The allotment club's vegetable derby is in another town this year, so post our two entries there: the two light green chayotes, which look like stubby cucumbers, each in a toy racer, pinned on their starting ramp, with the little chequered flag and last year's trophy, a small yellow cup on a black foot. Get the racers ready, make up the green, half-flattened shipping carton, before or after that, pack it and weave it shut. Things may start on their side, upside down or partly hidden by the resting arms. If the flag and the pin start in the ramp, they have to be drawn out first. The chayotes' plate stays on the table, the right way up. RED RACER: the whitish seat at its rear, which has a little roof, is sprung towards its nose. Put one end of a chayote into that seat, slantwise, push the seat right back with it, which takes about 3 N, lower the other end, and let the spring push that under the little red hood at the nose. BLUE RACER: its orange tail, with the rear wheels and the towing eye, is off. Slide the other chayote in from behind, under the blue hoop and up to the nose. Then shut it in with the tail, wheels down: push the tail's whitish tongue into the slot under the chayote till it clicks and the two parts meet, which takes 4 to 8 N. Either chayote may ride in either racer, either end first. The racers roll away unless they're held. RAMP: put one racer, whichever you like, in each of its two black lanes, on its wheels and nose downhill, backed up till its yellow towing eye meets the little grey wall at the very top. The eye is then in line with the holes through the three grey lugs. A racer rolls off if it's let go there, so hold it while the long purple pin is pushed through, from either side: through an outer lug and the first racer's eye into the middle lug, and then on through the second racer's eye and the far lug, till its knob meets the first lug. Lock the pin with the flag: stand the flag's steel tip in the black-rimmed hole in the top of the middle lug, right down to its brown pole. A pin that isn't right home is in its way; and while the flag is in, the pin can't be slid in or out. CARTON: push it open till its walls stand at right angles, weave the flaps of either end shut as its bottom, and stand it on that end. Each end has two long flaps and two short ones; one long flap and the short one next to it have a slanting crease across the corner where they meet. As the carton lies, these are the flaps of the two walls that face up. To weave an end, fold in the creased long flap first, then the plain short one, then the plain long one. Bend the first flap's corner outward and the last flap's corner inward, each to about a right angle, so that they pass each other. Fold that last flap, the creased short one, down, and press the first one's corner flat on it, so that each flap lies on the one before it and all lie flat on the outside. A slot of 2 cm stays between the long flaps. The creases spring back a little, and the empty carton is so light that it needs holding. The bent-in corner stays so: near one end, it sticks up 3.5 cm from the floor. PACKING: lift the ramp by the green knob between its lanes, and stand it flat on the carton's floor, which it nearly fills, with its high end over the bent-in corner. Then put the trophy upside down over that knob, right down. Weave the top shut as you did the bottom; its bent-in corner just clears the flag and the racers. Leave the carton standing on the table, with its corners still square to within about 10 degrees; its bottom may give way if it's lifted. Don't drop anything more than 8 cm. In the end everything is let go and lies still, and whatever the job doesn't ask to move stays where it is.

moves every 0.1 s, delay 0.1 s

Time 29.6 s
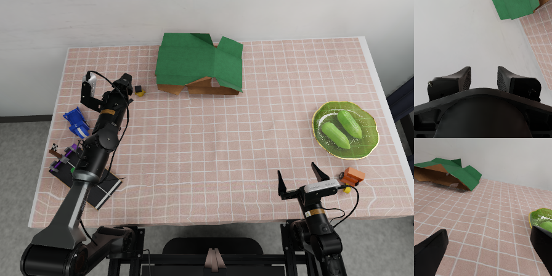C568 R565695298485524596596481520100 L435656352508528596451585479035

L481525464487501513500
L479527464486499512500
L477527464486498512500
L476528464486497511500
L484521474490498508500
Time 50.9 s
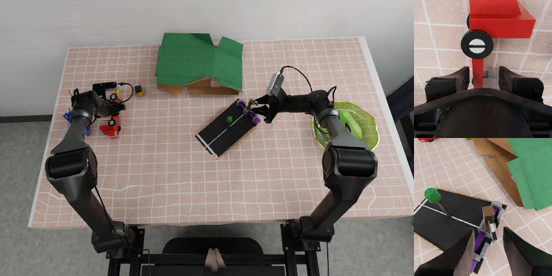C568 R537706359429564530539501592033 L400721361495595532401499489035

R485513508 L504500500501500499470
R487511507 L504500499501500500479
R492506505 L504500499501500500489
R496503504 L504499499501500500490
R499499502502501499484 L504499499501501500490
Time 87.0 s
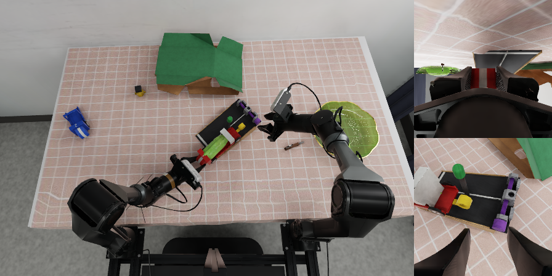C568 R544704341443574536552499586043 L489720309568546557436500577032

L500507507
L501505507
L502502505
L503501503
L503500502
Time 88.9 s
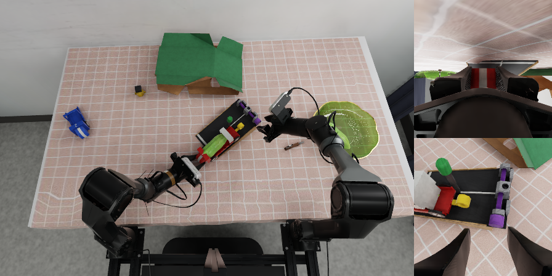C568 R544709342450576543565500576043 L489724312569546556436501577032

R494519516500517500500 L501506502
R492519515500510500500 L501508501
R492519512499505500500 L501509501
R494512507 L502508502
R496505504 L503507504
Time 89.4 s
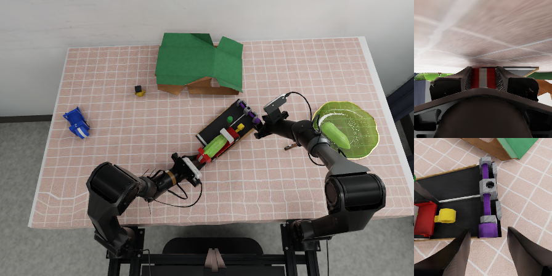C568 R543716347460576550578500562043 L489727313569546556437501577032

R497500503501499499485 L505505506
R498499502501499499485 L506504507500499500490
R498498502501499500465 L508503508
R498498502501499500471 L510502509
R498498502501499500479 L511502509
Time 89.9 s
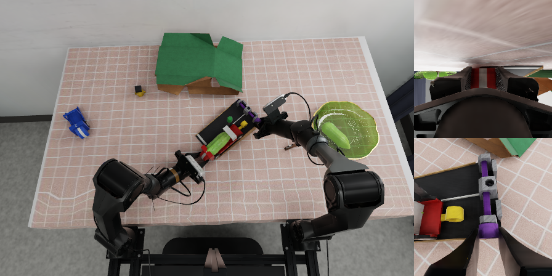C568 R543717348460576550579500562021 L493727316570543557437500578032

R497498501501499499480 L510501509497498501490
R497498501501499499480 L508502507497498501490
R498498502 L506503506497498501490
R498498501 L502504503497498501490
R498498501 L500504501497498501490
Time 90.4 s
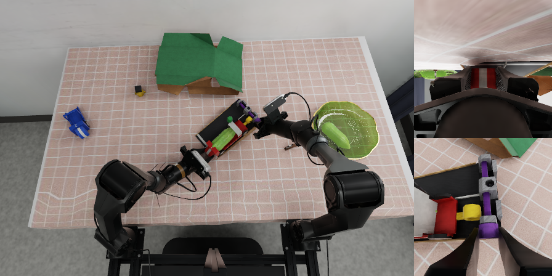C568 R543717348460576551578500562021 L497726320570543557437500578032

R498498502 L499504499497499501490
R498498501 L498505499498499502490
R502498497 L498505499498499502490
R506499492 L498505498498499502490
R509499487 L498505499498499502490
R512499486 L498505498498499502490
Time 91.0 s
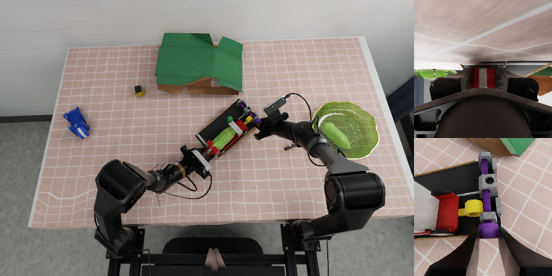C568 R544717346460577551578499562021 L498726320570543557437500578032

R512499485 L498505499498499502490
R512499485 L498505499498499502490
R512499486 L498505498498499502490
R512499486 L498505498498499502490
R512499485 L498505498498499502490
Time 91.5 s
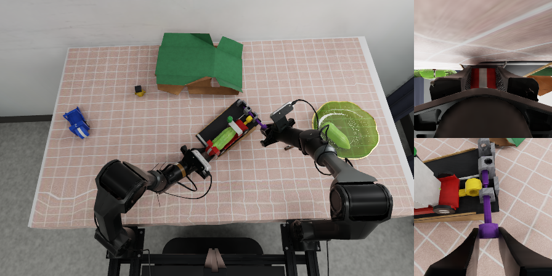C568 R549717340461577551578499562021 L498726320570543557437500578032

R512499485 L498505499498499502490
R511499485 L498505498498499502490
R511499486 L498505499
R507498490 L498505499
R506498491 L498505499
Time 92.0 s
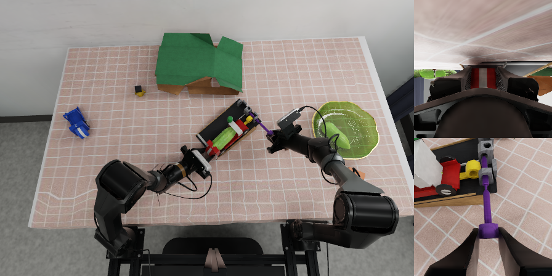C568 R554717334461576551578499562021 L498726320570543557437500577032

R506498492 L498504499
R506499491 L498504499
R505499493 L498505498
R504499494 L497505498
R504498493 L497504499
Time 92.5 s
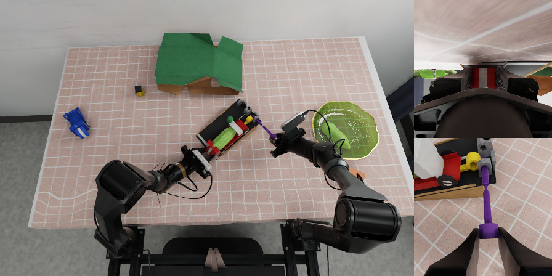C568 R556717331461576551579499562021 L498726320570543557437500577032

R505498492499499500490 L497504498
R504498493 L497505498
R502499496 L497505499
R500499497 L497504499
R499499498 L497504498
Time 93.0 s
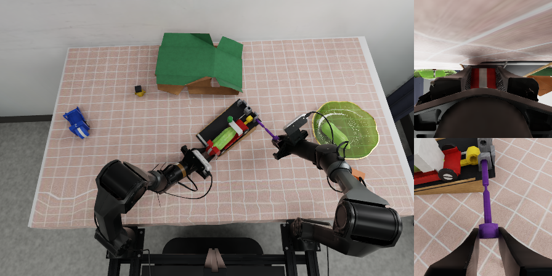C568 R558717329461577551578499562021 L498726320570543557437500577032

R499499498 L497505498
R499499498 L497505499
R499499498 L497504498
R499499498 L497504498
R499499498 L497505499
R499499499 L497505498
R499499499 L497504498
R499499499 L497505498
L497505498
L497505498
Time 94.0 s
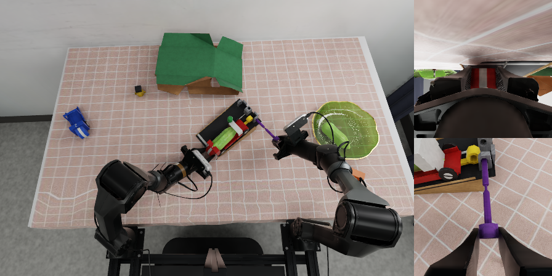C568 R558717329461577551578499562021 L498726320570543557437500577032

R498499500 L497504498
R498499500 L497504498
L497504498
L497504499
L497504499
L498504499
L498504499
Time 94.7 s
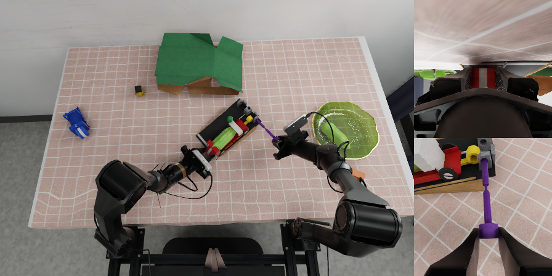C568 R558717329460577550578500562021 L498726320570543557437500577032

L497504499
L497504499
L498505499
L498504499
L497504499
R501499499 L500504499
R502499498 L502503500498501501490
R502500498 L504503502
R501500498 L505502503
R501500498 L504503502
R501500498 L504503502
R501500498 L505502503
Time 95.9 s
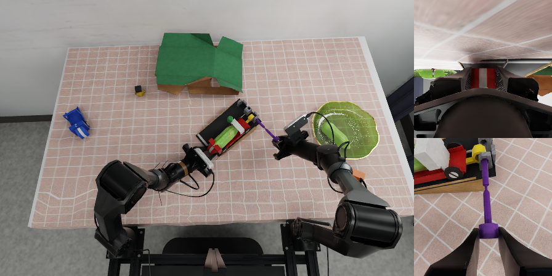C568 R558716329460577550578500562021 L499726322570543557437500577032

L504503502
L503503501
L503502501
L503502501
L503502501
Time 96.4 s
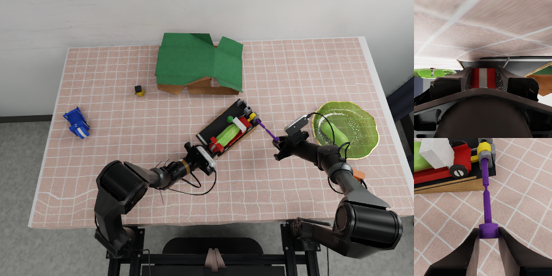C568 R558716328460577550579500562021 L501725323570544557437500577032

L502503500
L501503499
L501503499
L501503499
L501503499
L501503499
L501503499
L501503499
L500503499
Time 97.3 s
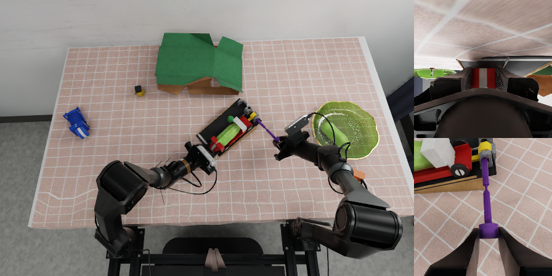C568 R559716328461577551579500562021 L502725323570544557437500577032

L500502499
L500502499
L498499498
L497496496
L497495496
L497495496
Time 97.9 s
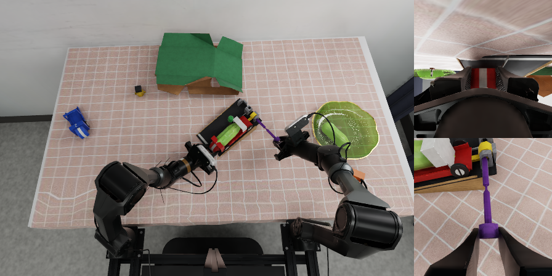C568 R559716328461577551579499562021 L501725323569545556437501577032

L497496497
L498496497
L499500498
L499503499502500499490
L500505499
